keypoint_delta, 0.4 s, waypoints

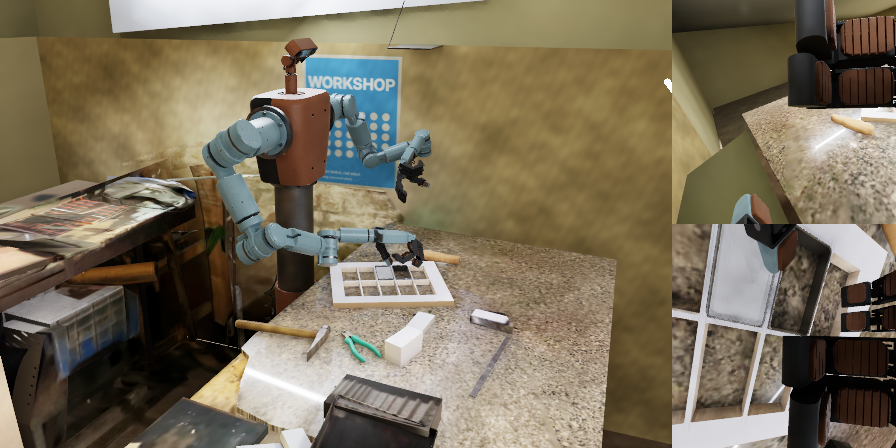R 214 788 1784, 1 100 -8, -97 2 23, 64, tips -74 -67 113, -88 -141 119, -65 -153 116, -14 -82 62, 5 -92 53. L 341 662 2259, 86 37 -34, -38 3 -92, 147, tips -81 47 121, -118 210 87, -92 222 82, -12 82 61, 8 92 53. Base. Camera 843, 0 34 94, 100 0 0

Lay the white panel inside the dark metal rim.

R503470429496501491492499513t500500500i500499500m500499500r500500500l500500500 L500500500t500500500 B500500500
